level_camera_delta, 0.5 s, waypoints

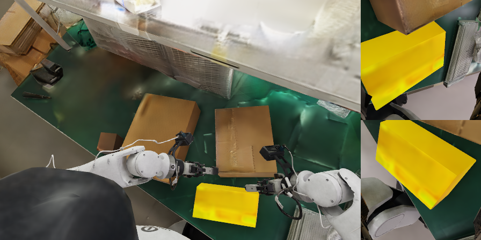R 63 835 130, -63 76 18, 78 59 22, 120. L -114 828 185, 66 75 5, 74 -64 -21, 120. Camera 1008, -22 88 42, 97 24 0

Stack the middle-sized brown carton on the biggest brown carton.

R542505613518494499500 L549509628503479496500
